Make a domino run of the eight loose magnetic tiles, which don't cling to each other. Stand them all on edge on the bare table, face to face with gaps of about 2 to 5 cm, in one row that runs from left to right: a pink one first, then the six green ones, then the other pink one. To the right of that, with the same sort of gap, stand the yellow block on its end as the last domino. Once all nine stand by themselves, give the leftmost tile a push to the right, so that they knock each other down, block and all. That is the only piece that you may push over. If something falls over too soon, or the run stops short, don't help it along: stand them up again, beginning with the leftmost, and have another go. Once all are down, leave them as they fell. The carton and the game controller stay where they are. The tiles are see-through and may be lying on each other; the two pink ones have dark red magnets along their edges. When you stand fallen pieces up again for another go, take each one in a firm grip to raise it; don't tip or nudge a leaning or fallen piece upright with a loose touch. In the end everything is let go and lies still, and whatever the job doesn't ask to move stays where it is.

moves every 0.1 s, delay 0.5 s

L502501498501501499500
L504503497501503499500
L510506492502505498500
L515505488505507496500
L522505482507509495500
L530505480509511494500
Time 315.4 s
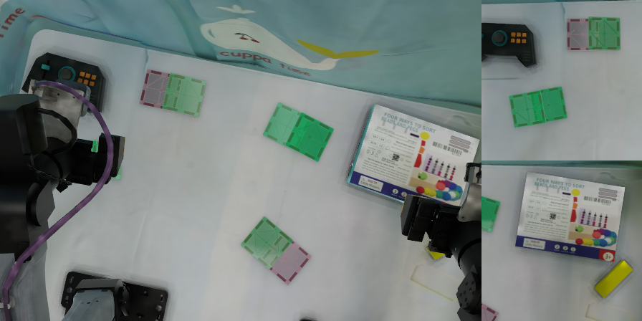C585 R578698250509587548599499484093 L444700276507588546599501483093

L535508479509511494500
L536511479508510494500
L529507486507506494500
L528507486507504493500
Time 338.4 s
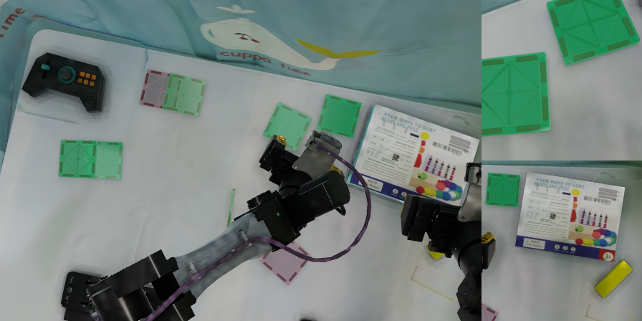C585 R578698250509587548599499484093 L535759275526573563588509454093

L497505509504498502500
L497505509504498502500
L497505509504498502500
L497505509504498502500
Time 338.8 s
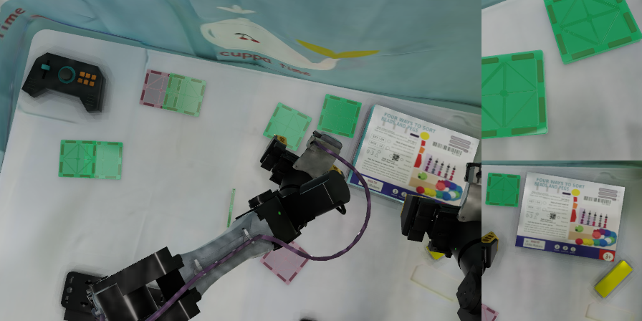C585 R578698250509587548599499484093 L535761275526573563588509454093

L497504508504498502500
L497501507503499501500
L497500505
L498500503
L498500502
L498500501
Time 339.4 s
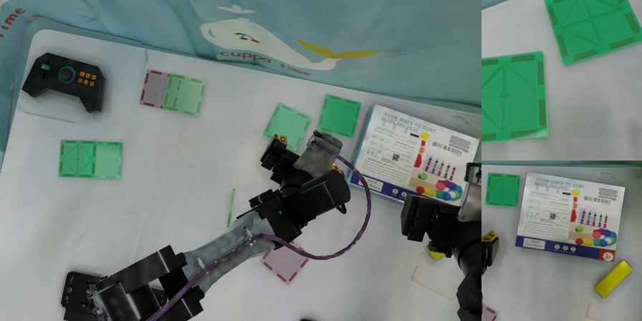C585 R578698250509587548599499484093 L535762276524572565588511454093

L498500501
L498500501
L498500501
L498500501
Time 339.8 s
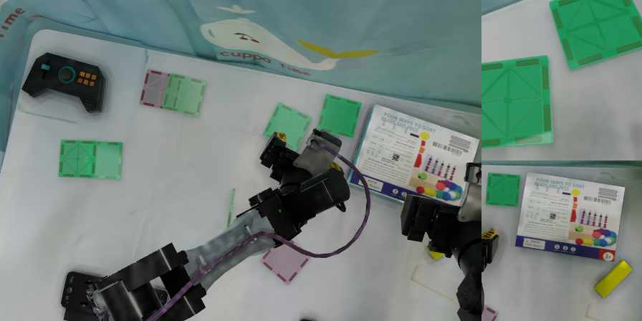C585 R578698250509587548599499484093 L535762277524571566588512455093

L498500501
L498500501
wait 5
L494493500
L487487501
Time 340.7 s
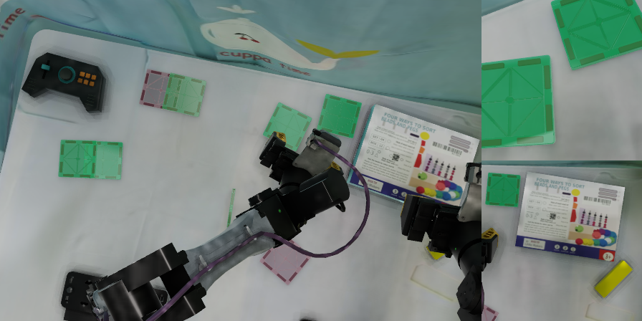C585 R578698250509587548599499484093 L535762277524571566588512455093

L476481502497499498500
L472473503494499495500
L479471501494500493500
L486481498491502492500
L489494494487503493500
L494505493488504495500
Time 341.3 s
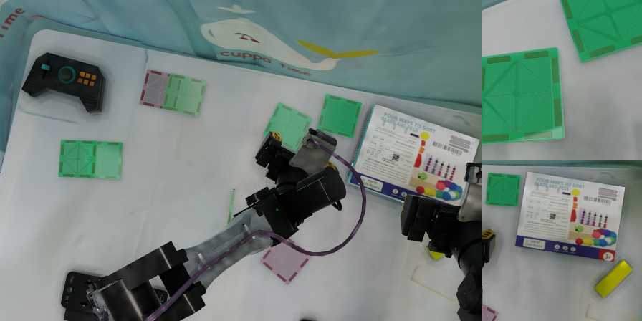C585 R578698250509587548599499484093 L531763278521572566589515456093

L499506494491504496500
L505505493494505496500
L508505494495505497500
L508504495496504497500
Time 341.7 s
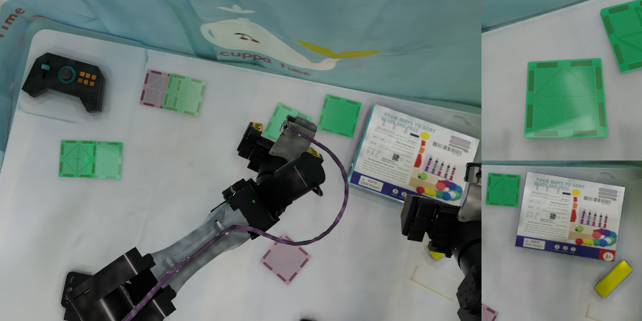C585 R578698250509587548599499484093 L523757282523573564591507460093

L508506497497503497500
L509508498497503497500
L509510499497503497500
L508511498497503498500
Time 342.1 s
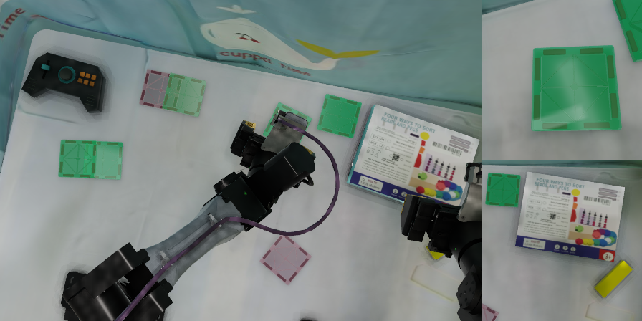C585 R578698250509587548599499484093 L521760282524577560591504459093

L507507498497503497500
L507505497497503497500
L506503496497503497500
L507503496497503498500
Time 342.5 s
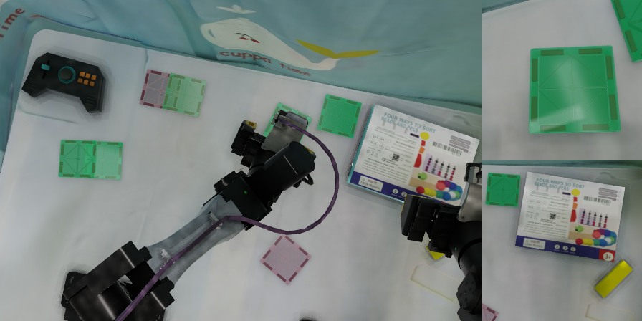C585 R578698250509587548599499484093 L522761283524576560591504459093

L506504495497503498500
L506504495496503498500
L506504495496503498500
L506503495497503498500
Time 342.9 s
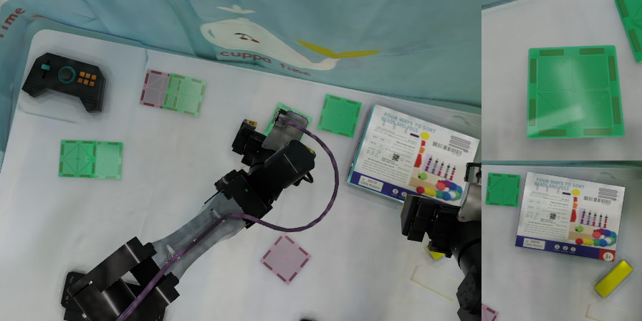C585 R578698250509587548599499484093 L522762284524576560591503459093

L506503495497503498500
L506503495497503498500
L506503495497503498500
L506503495497503498500
L505503496497503498500
L504503497498502499500
L503502498
L502501499
L502500499
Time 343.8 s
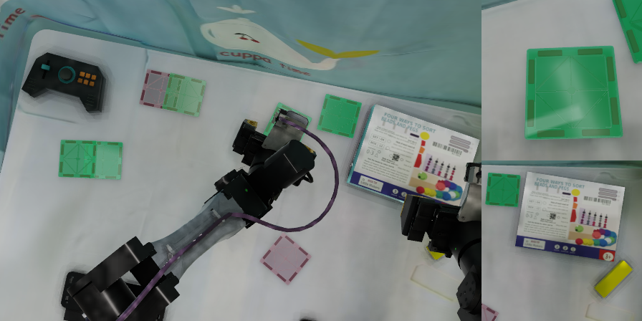C585 R578698250509587548599499484093 L523762283525576559591503458093

L502500499
hold
hold
L502503500
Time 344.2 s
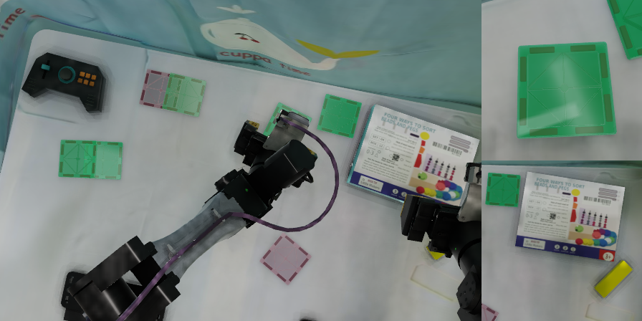C585 R578698250509587548599499484093 L523763283527577558590501457093

L503505501
L503505502
L504505503
L504504503
L504502504
L504502504
L504503505500500498500
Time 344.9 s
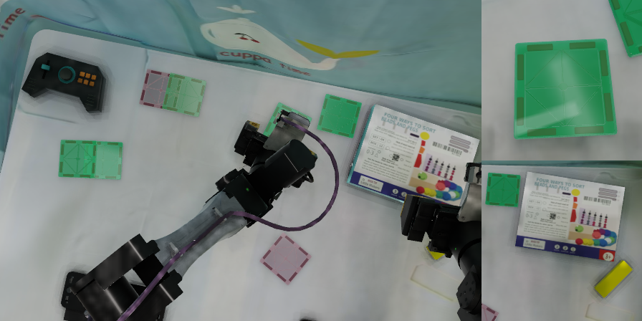C585 R578698250509587548599499484093 L524764282527578557590501457093

L504502505
L504502505
L503502507
L503501507
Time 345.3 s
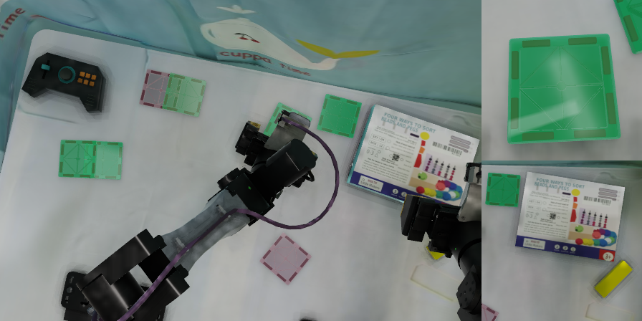C585 R578698250509587548599499484093 L524767283526578557590501456093

L503501508
L504501508
L504500507
L504500507
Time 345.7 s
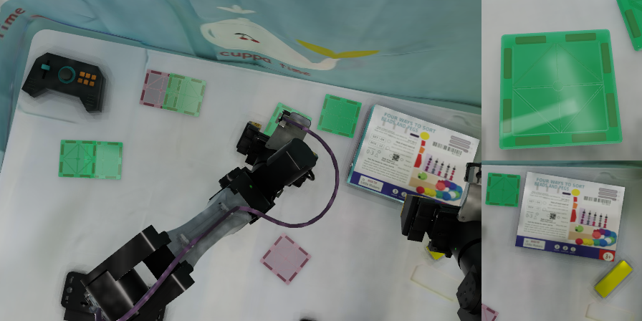C585 R578698250509587548599499484093 L525769283527579556590500456093

L503501506
L502503505
L501505504
L499507503
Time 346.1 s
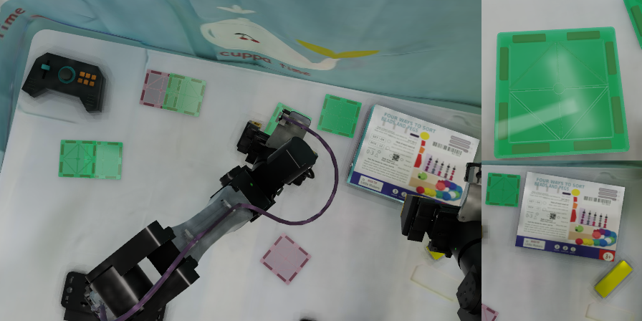C585 R578698250509587548599499484093 L525771284527579556590500456093

L500500500500500500500
L500500500
hold
hold
